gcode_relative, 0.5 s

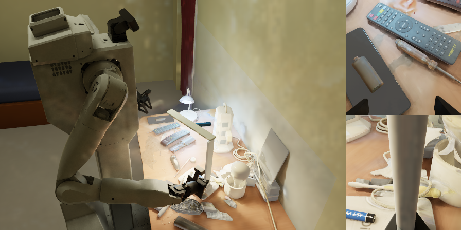R 382 -337 71, 89 34 -31, 36 -93 0, 11. L 304 308 110, 50 -49 -72, -71 -71 -1, 57. Camera -140 -1201 1141, 31 77 -56, 93 -37 0

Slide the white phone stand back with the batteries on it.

T1 G91 G1 X0.8 Y-1.8 Z0.0 A0.0 B-0.1 C0.1 S5.8
T2 G91 G1 X0.0 Y0.0 Z0.0 A0.0 B0.0 C0.0 S57.8
